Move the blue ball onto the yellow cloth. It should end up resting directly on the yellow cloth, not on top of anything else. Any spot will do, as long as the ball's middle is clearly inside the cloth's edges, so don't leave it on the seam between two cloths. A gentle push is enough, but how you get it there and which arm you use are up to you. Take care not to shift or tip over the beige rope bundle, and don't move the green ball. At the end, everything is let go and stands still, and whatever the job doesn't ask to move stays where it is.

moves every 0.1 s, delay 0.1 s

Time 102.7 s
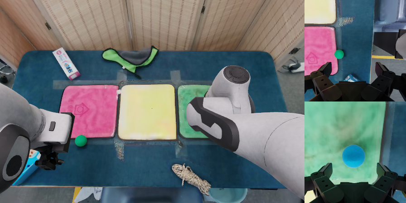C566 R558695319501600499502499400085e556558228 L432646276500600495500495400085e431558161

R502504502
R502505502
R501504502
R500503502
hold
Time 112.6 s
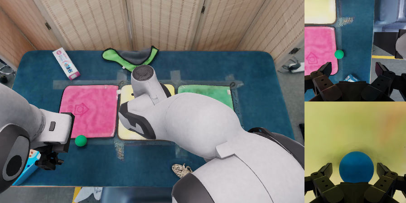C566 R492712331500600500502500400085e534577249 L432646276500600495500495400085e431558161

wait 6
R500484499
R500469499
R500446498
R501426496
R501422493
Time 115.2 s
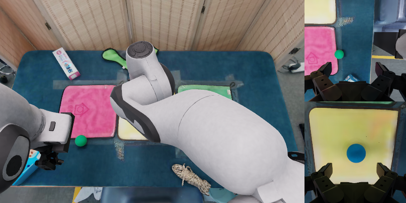C566 R492685332500600500503500400085e539566238 L432646276500600495500495400085e431558161

hold
hold
hold
hold
hold
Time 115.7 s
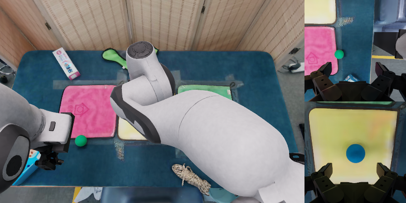C566 R492685331500600499503499400085e539566237 L432646276500600495500495400085e431558161

hold
hold
hold
hold
hold
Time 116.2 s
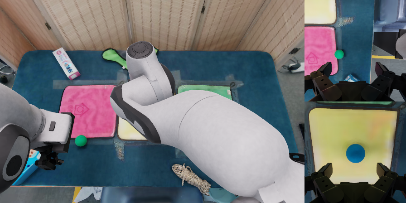C566 R492685331500600499503499400085e539566237 L432646276500600495500495400085e431558161

hold
hold
hold
hold
hold
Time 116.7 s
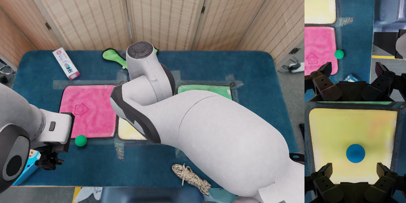C566 R492685331500600499503499400085e539566237 L432646276500600495500495400085e431558161

done
